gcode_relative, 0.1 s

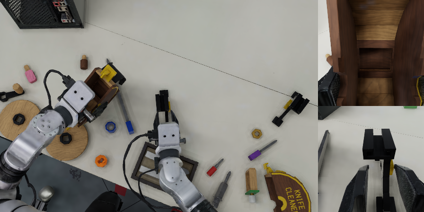R 353 45 46, 86 44 -25, 45 -89 -2, 29. L 318 217 117, 79 -22 -57, -38 -91 -18, 62. Camera 105 -38 942, 28 11 -95, 37 -93 0

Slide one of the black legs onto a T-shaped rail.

T1 G91 G1 X2.4 Y1.1 Z-0.9 A0.0 B0.0 C0.0 S29.6
T2 G91 G1 X0.0 Y0.0 Z0.0 A0.0 B0.0 C0.0 S22.0
